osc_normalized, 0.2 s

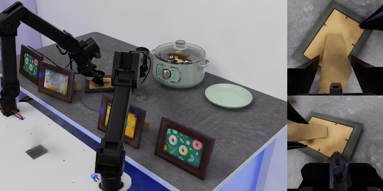R 448 117 25, 5 71 -71, 96 -23 -17, 0. L 373 200 35, 48 -4 -88, -10 -99 -1, 70. Camera -496 -897 772, 63 59 -50, 68 -73 1

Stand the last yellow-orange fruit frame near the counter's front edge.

[0.000, 0.000, 0.000, 0.000, 0.000, 0.000, 1.00, 0.001, 0.007, 0.001, 0.001, -0.001, 0.004, 0.30]
